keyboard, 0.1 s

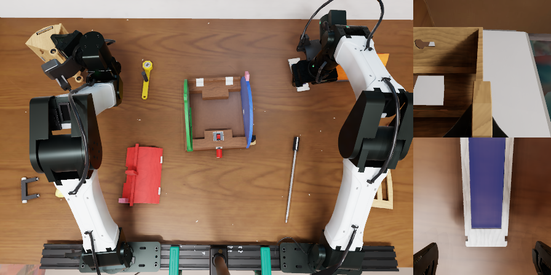R 303 747 436, -3 99 16, 99 0 16, 72. L -397 605 482, -85 0 53, -2 -100 -3, 3. Camera 786, 0 95 32, 100 0 0

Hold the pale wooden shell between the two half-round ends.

L> f3 x3
